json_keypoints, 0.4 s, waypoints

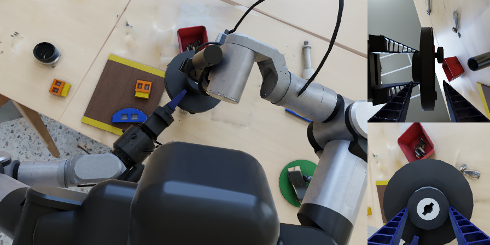R 398 -1 170, 31 21 -93, -24 -93 -29, 73. L 346 42 153, 81 -55 -19, -2 30 -95, 56. Camera 92 -1 983, 21 3 -98, 14 -99 0
{"right": {"points": [360.2, -25.9, 280.8, 408.7, 42.0, 183.0, 386.5, -43.9, 156.2]}, "left": {"points": [249.2, 108.7, 176.1, 345.5, 53.8, 116.8, 347.4, 31.2, 189.1]}}

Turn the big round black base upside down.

{"right": {"points": [360.7, -26.0, 281.2, 404.5, 22.6, 177.4, 392.2, -24.8, 162.6]}, "left": {"points": [254.4, 107.6, 175.1, 350.5, 45.3, 135.8, 351.2, 35.2, 167.2]}}
